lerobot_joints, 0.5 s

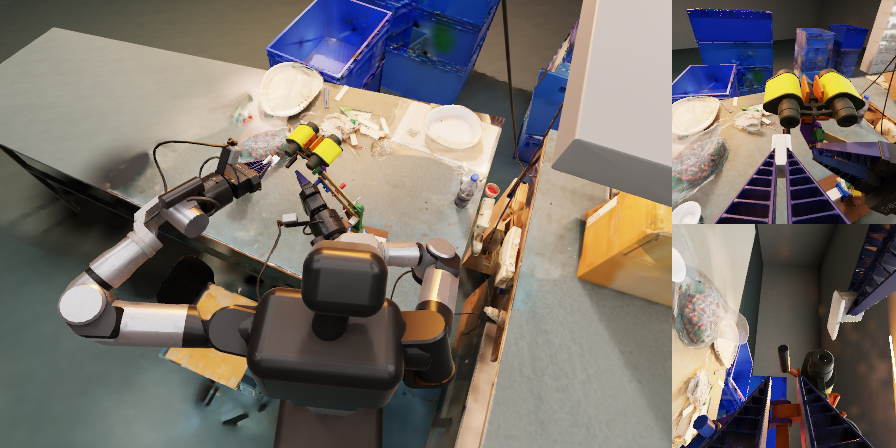R joints -70 -30 59 -125 13 70 -113, 461 131 357, 80 60 -1, -5 8 100, 29. L joints -113 120 -93 -128 114 14 90, 452 210 423, 80 -56 -22, -56 -83 6, 10. Camera -172 -22 1221, 49 3 -87, 8 -100 1
{"right_j1.pos": -70.1, "right_j2.pos": -29.8, "right_j3.pos": 59.2, "right_j4.pos": -124.7, "right_j5.pos": 13.2, "right_j6.pos": 70.0, "right_j7.pos": -112.7, "right_grip.pos": 28, "left_j1.pos": -112.8, "left_j2.pos": 120.2, "left_j3.pos": -93.1, "left_j4.pos": -128.1, "left_j5.pos": 114.2, "left_j6.pos": 13.6, "left_j7.pos": 89.8, "left_grip.pos": 9}

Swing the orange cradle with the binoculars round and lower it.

{"right_j1.pos": -72.1, "right_j2.pos": -27.7, "right_j3.pos": 59.6, "right_j4.pos": -118.8, "right_j5.pos": 13.7, "right_j6.pos": 67.7, "right_j7.pos": -112.8, "right_grip.pos": 27, "left_j1.pos": -108.6, "left_j2.pos": 117.2, "left_j3.pos": -86.3, "left_j4.pos": -130.6, "left_j5.pos": 93.0, "left_j6.pos": 13.9, "left_j7.pos": 65.9, "left_grip.pos": 0}
